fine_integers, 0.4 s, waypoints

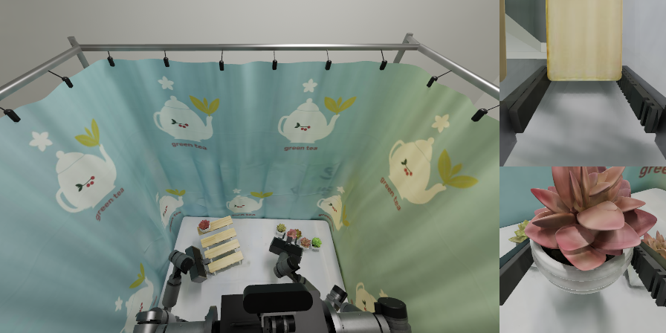R 459 -189 114, 76 -38 -53, -45 -89 0, 61. L 332 272 41, 12 -35 -93, -94 -35 1, 51. Camera -73 70 1250, 70 -3 -72, -5 -100 0
45923,-18944,11365,25001,-5873,13792,6094,33218,27205,4090,23717,-16512,4455,5054

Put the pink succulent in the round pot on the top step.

52742,-5576,14802,27481,-577,13948,4820,33218,27204,4090,23715,-16515,4455,4040
